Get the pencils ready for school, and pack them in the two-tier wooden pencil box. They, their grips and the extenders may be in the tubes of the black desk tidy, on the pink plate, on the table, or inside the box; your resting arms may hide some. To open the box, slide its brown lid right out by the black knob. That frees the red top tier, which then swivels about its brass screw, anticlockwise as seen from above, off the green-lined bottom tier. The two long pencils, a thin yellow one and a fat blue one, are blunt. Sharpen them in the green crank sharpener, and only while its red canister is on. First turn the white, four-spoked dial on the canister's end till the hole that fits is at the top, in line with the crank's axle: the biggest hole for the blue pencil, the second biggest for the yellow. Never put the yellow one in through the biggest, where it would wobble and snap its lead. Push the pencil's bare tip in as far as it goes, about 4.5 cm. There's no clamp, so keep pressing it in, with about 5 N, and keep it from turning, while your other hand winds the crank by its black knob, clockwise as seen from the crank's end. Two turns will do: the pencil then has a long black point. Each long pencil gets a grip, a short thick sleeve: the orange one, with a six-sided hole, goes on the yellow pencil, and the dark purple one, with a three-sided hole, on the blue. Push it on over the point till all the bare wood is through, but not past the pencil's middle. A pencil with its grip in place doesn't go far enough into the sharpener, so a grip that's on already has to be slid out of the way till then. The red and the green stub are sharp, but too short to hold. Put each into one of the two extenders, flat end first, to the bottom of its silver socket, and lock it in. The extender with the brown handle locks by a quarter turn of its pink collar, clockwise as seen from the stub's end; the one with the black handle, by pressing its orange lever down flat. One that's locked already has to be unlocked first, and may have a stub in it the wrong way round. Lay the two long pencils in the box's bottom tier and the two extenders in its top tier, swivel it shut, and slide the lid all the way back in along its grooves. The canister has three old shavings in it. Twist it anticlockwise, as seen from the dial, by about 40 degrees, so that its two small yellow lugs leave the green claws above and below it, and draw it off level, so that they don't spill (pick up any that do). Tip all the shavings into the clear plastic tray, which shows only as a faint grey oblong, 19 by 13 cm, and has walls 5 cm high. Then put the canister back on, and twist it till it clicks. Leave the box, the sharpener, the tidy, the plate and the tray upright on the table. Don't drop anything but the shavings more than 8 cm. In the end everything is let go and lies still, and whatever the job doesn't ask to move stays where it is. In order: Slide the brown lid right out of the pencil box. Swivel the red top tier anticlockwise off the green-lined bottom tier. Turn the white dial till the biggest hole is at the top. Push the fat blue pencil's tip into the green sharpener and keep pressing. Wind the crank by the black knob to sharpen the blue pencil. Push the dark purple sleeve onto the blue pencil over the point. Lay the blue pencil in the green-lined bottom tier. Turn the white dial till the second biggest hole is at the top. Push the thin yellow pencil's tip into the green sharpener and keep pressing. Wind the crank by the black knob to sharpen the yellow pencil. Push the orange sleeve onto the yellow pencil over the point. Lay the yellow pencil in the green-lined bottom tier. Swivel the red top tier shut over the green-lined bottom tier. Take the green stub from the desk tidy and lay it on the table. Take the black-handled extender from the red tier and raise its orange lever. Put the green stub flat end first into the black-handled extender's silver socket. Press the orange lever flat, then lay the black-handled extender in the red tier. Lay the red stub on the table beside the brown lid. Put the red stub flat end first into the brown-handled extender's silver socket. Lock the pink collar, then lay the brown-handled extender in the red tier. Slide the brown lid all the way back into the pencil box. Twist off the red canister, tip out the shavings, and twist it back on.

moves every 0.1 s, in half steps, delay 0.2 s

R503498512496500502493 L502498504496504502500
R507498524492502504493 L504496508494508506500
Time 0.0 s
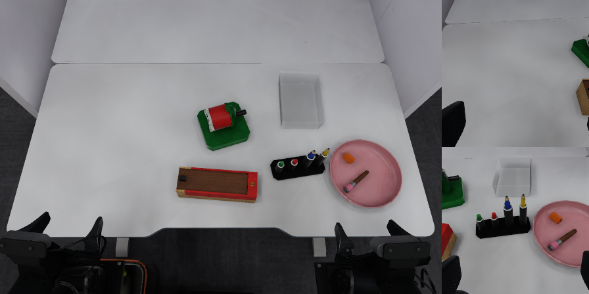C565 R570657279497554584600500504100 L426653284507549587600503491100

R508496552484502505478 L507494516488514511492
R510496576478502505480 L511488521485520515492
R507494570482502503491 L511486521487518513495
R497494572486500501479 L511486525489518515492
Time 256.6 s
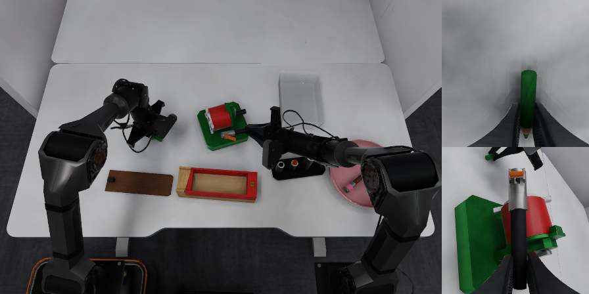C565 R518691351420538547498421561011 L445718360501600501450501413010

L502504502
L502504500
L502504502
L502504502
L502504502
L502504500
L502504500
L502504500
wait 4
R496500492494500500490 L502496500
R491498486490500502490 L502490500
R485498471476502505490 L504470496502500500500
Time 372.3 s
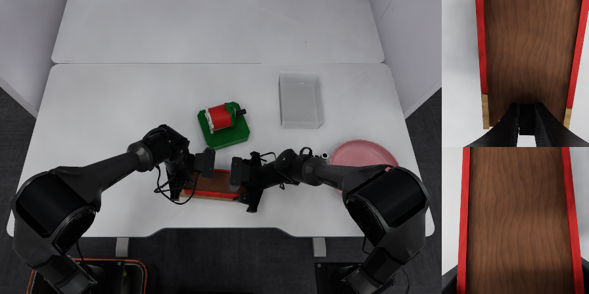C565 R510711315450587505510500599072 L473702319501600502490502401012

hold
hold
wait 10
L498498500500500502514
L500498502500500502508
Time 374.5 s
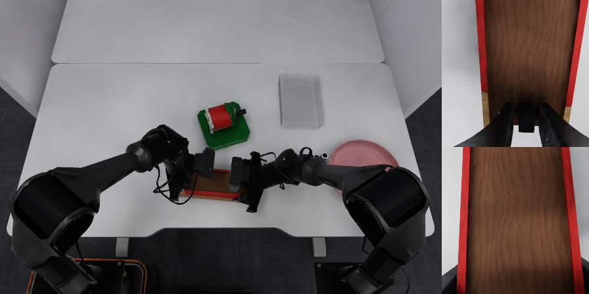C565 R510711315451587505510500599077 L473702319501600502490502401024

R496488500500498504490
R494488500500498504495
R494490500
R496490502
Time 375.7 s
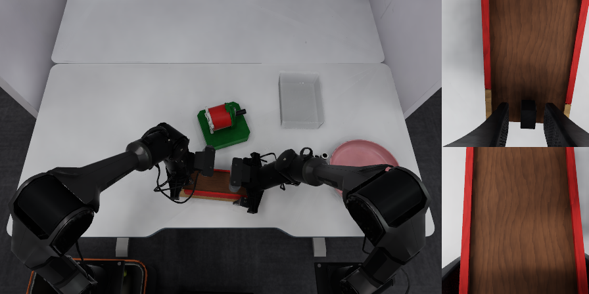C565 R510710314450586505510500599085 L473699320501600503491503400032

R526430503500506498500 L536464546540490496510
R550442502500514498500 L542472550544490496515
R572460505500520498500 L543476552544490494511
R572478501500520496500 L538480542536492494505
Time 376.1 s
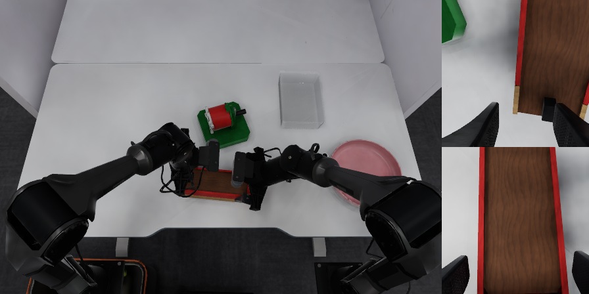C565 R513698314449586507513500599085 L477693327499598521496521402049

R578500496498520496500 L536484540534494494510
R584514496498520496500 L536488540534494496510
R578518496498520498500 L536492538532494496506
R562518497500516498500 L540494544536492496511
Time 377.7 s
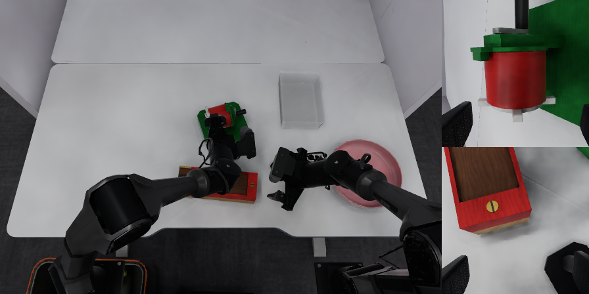C565 R535698315453587517533500594085 L497693354491556582514583445088

L510494510512498499500
L512494509514496499500
L512494509514496499500
L510492506510498500500
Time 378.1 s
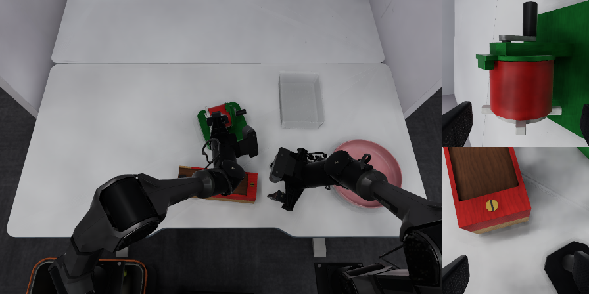C565 R535698315453587517533500594085 L498694356490551585515586450088

L506492502
L504490500
L504492500
L504492498
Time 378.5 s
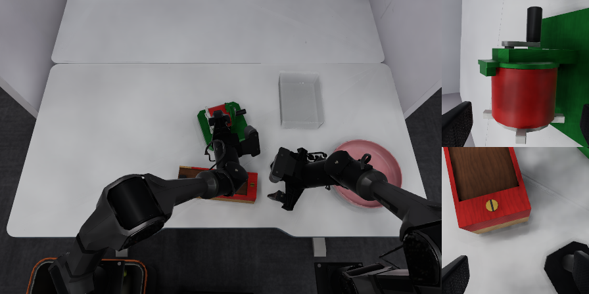C565 R535698315453587517533500594085 L499694357490549587515587453088

L504492498
L502494498
L502496500
hold
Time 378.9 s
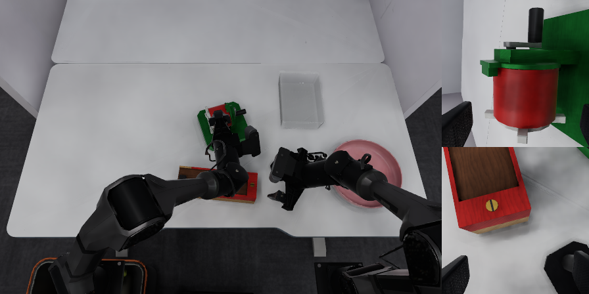C565 R535698315453587517533500594085 L499693357490548587515587454088

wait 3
L498502506
L499506512
L495512526
L492520536
L492524540
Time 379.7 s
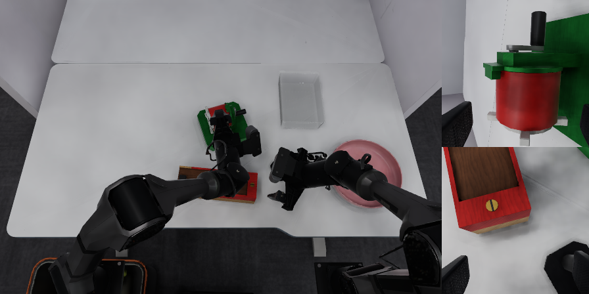C565 R535698315453587517533500594085 L500693358490547588515588455088

L492524538
L495520530
L497518526
L497516522
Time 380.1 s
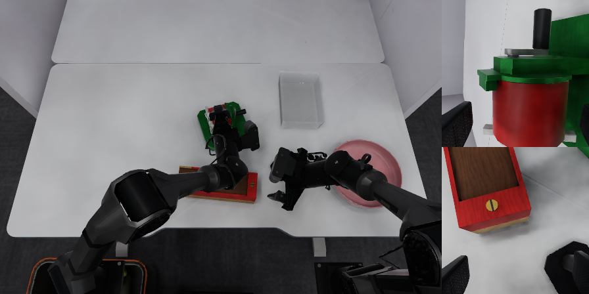C565 R535698315453587516533500594085 L499696364489547588515588455088

L497514520
L497514520
L497512514
L497512514
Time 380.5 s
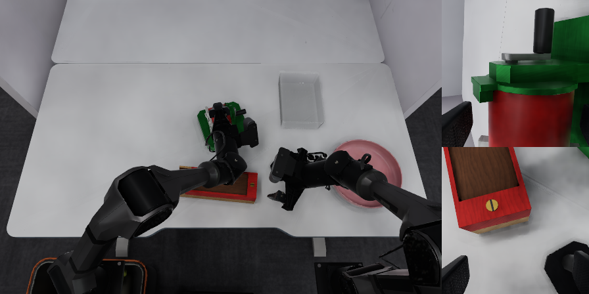C565 R535698315453587516533500594085 L498698367490547588515588455088

L497512514
L497510512
L496508508
L498506506498502500492
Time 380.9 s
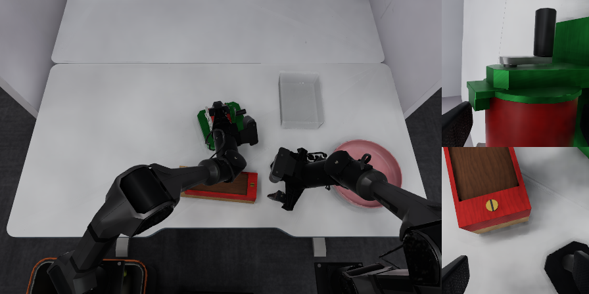C565 R535698315453587516533500594085 L498699368490547588515588455088

L498506504498502500492
L496504504498500500485
L498502502498500500485
L500502500498500500485
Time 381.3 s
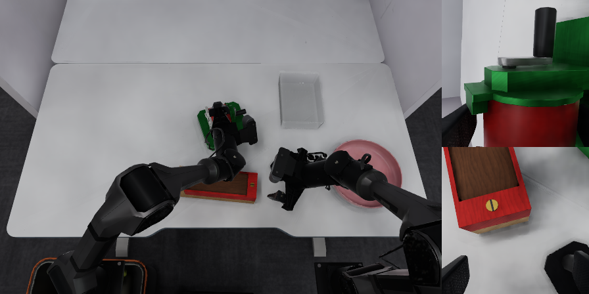C565 R535698315453587516533500594085 L498699369490547588515588455076

L500500500498500500485
L500500500500500500492
L500500500500500500492
L500500500500500500492
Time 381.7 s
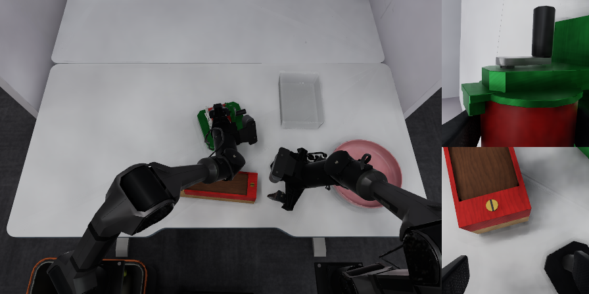C565 R535698315453587516533500594085 L498700369490548587515588454069

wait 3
L500500500494500498490
L498500500488500497490
L500502500478500493490
L500502500469502489490
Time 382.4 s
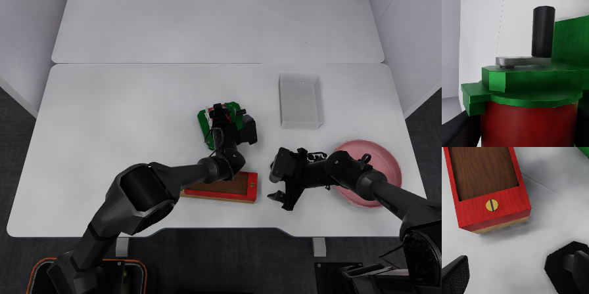C565 R535698315453587516533500594085 L498700369490550586516586452069

L502504498463502488490
L502504498461502486490
L502504498461502486490
L504504498461504486490
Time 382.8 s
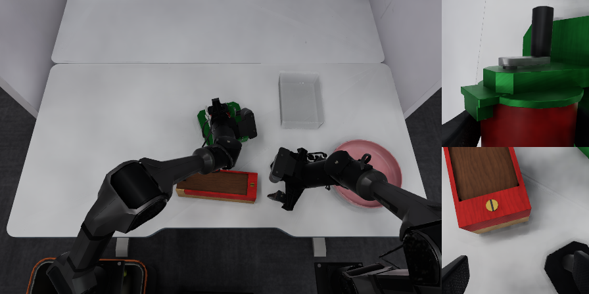C565 R535698315453587516533500594085 L498700368493565576521575437069

L502504500463504486490
L502502500463502486490
L500502500463502486490
L500504498461502486490
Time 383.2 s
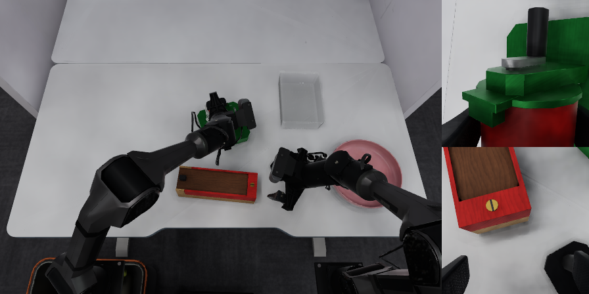C565 R535698315453587516533500594085 L498701368499580560524558423069

L502504496463502488490
L502502496465502488490
L500502496476500491490
L496502496484500495490
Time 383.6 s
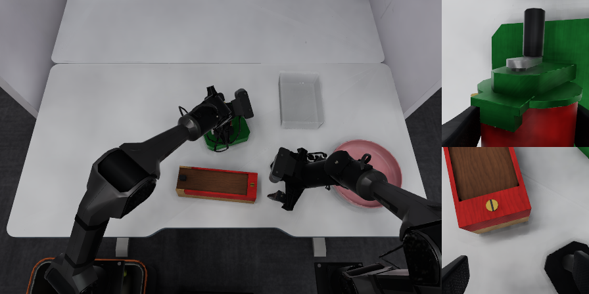C565 R535698315453587516533500594085 L499701368505591542528539412069

L488502493492500496490
L480502491
L467504488
L459502484
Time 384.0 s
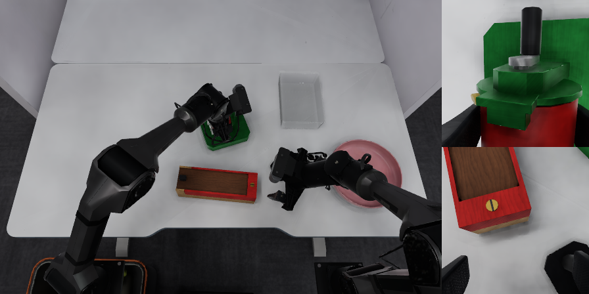C565 R535698315453587516533500594085 L497701367507593536528533410069

L457500482
L461498484
L471498487
L480494491
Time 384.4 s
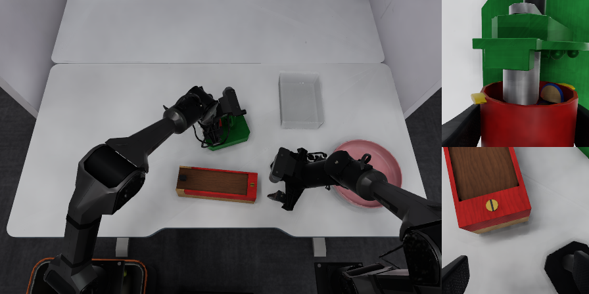C565 R535698315453587516533500594085 L490702365506594535528532410069

L484490493
L486488493
L488488495
L490490496
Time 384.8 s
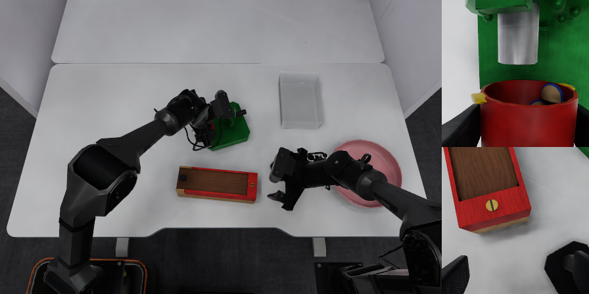C565 R535698315453587516533500594085 L485703363506594534528531409069

L492490494
L490490494
L492490494
L496490496
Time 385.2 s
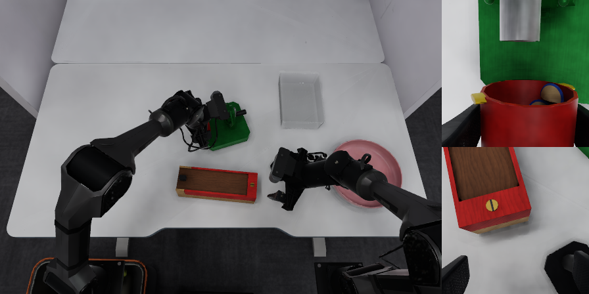C565 R535698315453587516533500594085 L483703362506594534528531409069

L502490498
L504490498
L506490498
L506490498
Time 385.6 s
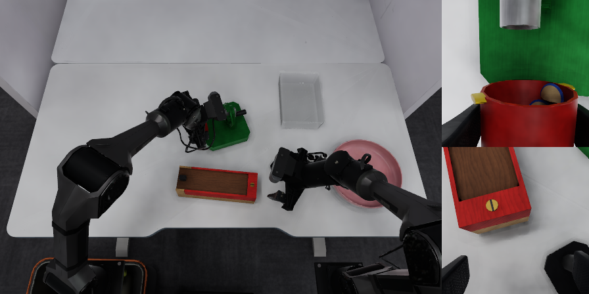C565 R535698315453587516533500594085 L482703362506594534528531409069

L504492500
L502496500
hold
hold
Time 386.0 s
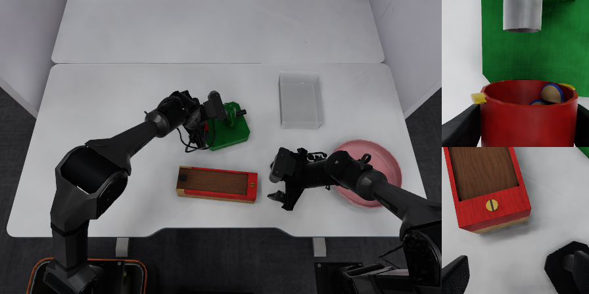C565 R535698315453587516533500594085 L482702362508593535529532410069

hold
L505490512506504500490
L509482524512508499490
L518462547522516499490
L527444569532522496490
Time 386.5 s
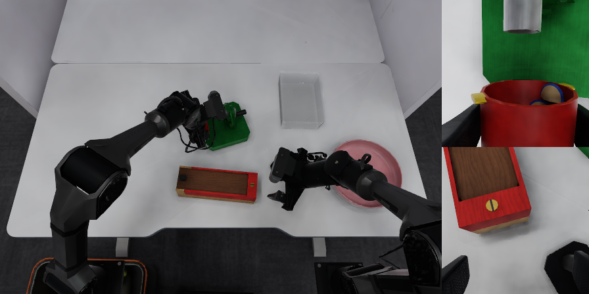C565 R535698315453587516533500594085 L483701363509593536528533410069

L538432580540528496490
L542430580542528496490
L552434574540528496490
L563438565540530496490
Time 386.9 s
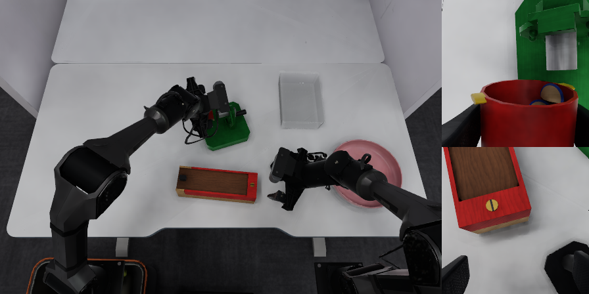C565 R535698315453587516533500594085 L489691374518584551518549414069

L573448557536528492490
L580456546534528492490
L572470531526522493490
L577478520524522493490
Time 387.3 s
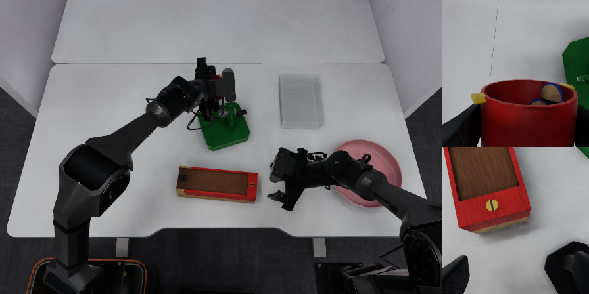C565 R535698315453587516533500594085 L498682384529571564507565424069

L585482518524522491490
L581484516522520491490
L587488512523520489490
L591490512523520489490
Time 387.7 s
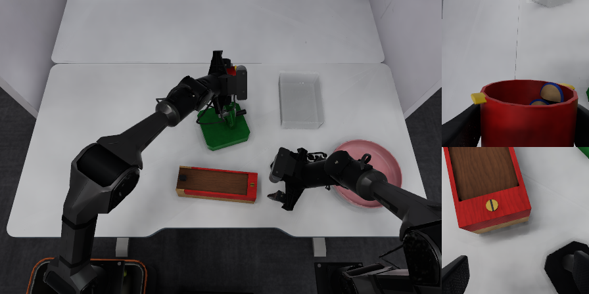C565 R535698315453587516533500594085 L509679388540562568501574433069

L584492508523520489490
L588498508526518491490
L593504510530518491490
L578504508526514491490
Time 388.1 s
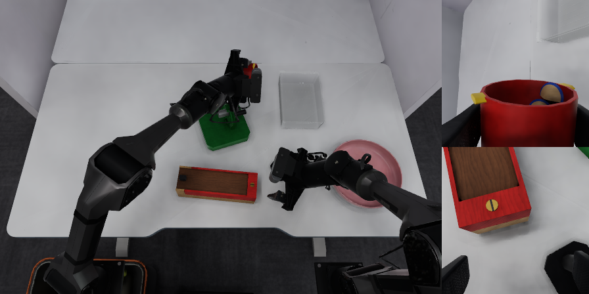C565 R535698315453587516533500594085 L522678390550551570498581442069

L578512500526516491490
L584516496528516491490
L584516494528516491490
L586522492531514488490
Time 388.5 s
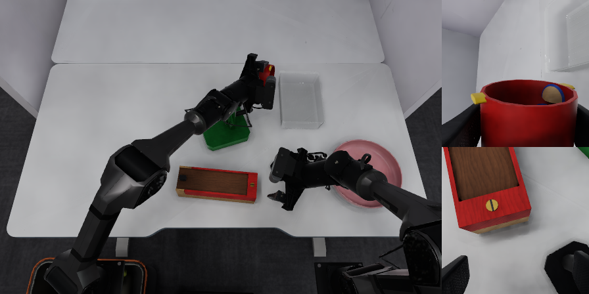C565 R535698315453587516533500594085 L534681391558539572498589454069

L588526494537512486490
L564516495531508488490
L552514494532504492490
L546508496536504496490
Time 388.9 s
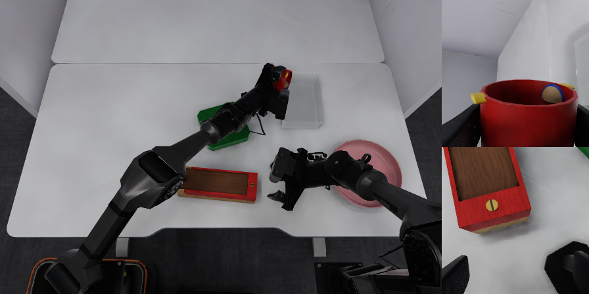C565 R535698315453587516533500594085 L547687390565523573500595470069

L538500498542506506490
L530500495543506514490
L520500493541508522490
L518496493539508526490
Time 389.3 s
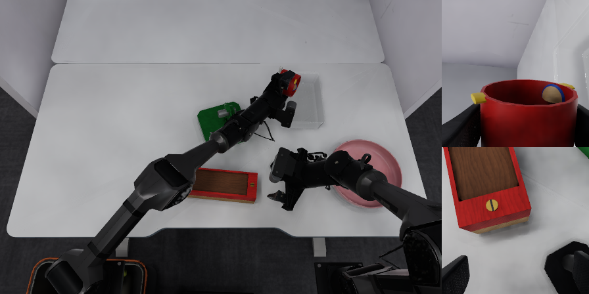C565 R535698315453587516533500594085 L552689390566511574497599488069

L516496491539510528490
L516496491537510530490
L514500493536510532490
L512504495536510532490
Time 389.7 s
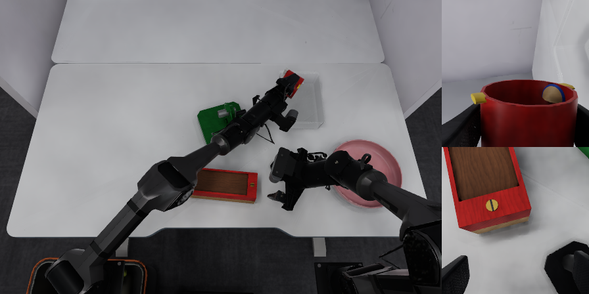C565 R535698315453587516533500594086 L554690389569507572481598508069

L512506495536510534490
L510506496536510534490
L510504496536512532490
L508498496535512530490
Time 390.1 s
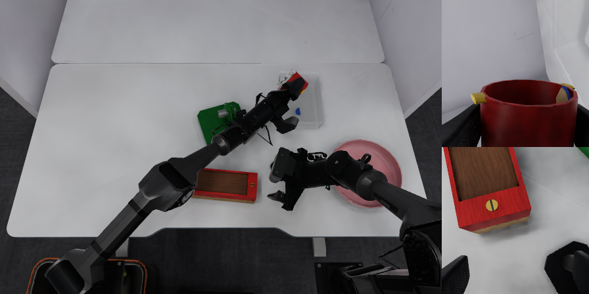C565 R535698315453587516533500594086 L556690388573507568465589529069

L508494496537512530490
L506494496537512528490
L508494494537512528490
L508494492537512528490
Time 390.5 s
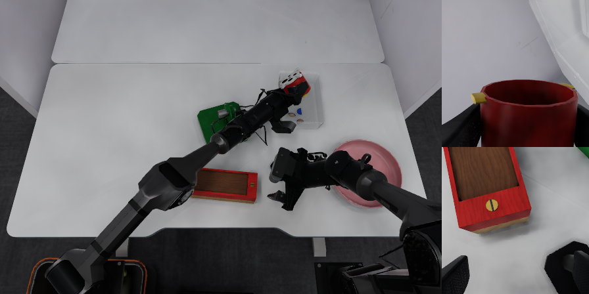C565 R535698315453587516533500594086 L557689387577506564454574548069

L510494490537512530490
L510492490539512530490
L510488490539512530490
L510486490539512530490
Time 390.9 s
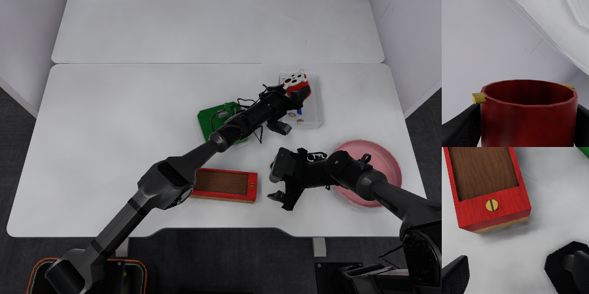C565 R535698315453587516533500594086 L558689386580508559447555564069

L510482492537512528490
L508478494535510526490
L504478496527506519490
L500482500519504513490
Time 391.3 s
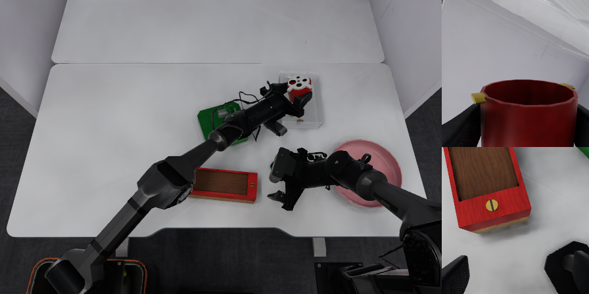C565 R535698315453587516533500594086 L560689384583510555445531578069

L498480504512500507490
L496480506506500504490
L496486506
L496492506
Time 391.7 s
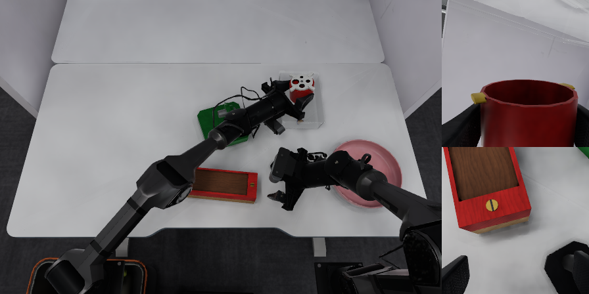C565 R535698315453587516533500594086 L560688383584511553446523581069

L498492506
L498490506
L498490506
L498496504
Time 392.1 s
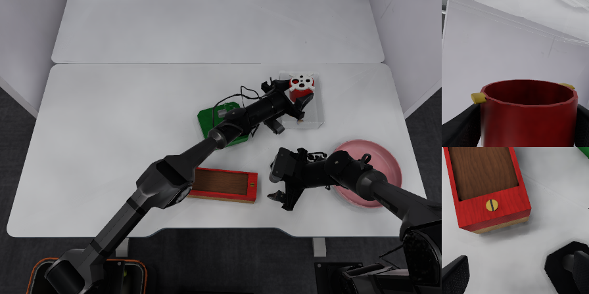C565 R535698315453587516533500594086 L560687384584511553446522581069

L498498504
L498500504
L498500504
hold
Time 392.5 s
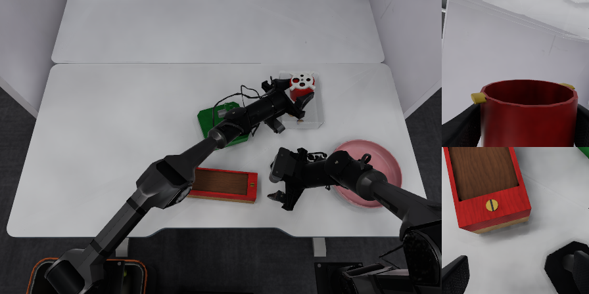C565 R535698315453587516533500594086 L560686384584510553446522581069

L498502502
L500504502
L500504502
hold
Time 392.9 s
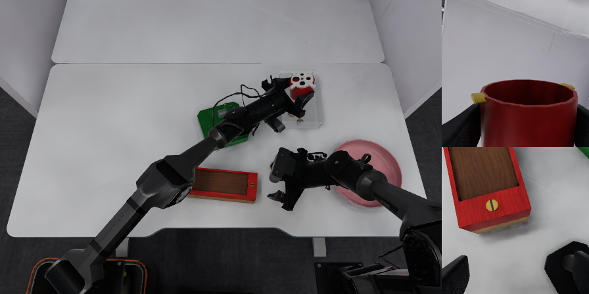C565 R535698315453587516533500594086 L560686384584510554445522581069

hold
hold
hold
L488488511500496496490
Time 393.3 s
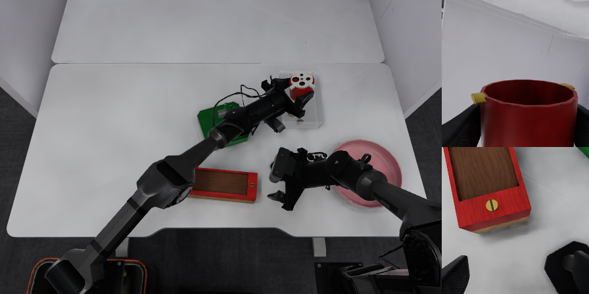C565 R535698315453587516533500594086 L560686384583511554445522581069

L479478521498494494490
L454454546497488488490
L435426567495482482490
L420406578493478476490
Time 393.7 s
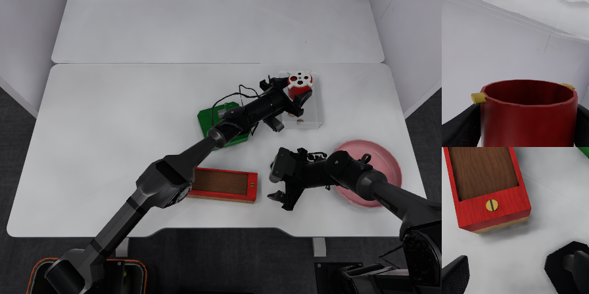C565 R535698315453587516533500594086 L557686387582510556443524578069

L414398582491478472490
L412398576491478470490
L413402570488478469490
L411406562488478469490
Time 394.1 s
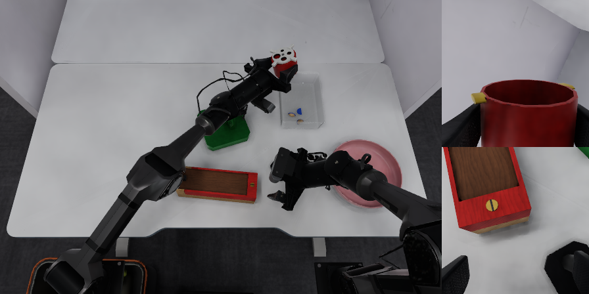C565 R535698315453587516533500594086 L543673401574503567437536569069

L409406560486478467490
L405406557484480465490
L402410553484480465490
L398412549484480463490
